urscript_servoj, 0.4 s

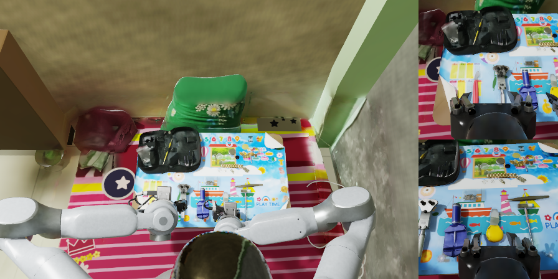R joints 10 59 -82 117 119 15 77, 399 -56 16, 53 -1 -85, -2 -100 0, 53. L joints -20 -37 77 -129 -131 1 -73, 393 141 98, 44 0 -90, 0 -100 0, 74. Camera 7 25 1304, 47 -1 -88, 0 -100 2
servoj([0.1740, 1.0311, -1.4248, 2.0459, 2.0732, 0.2591, 1.3480]) # right
rq_move(114) # right
servoj([-0.3540, -0.6517, 1.3458, -2.2531, -2.2914, 0.0182, -1.2686]) # left
rq_move(59) # left

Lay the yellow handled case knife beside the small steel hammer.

servoj([0.1829, 1.0243, -1.4206, 2.0602, 2.0824, 0.2549, 1.3538]) # right
rq_move(112) # right
servoj([-0.3608, -0.6531, 1.3528, -2.2530, -2.2937, 0.0143, -1.2652]) # left
rq_move(56) # left
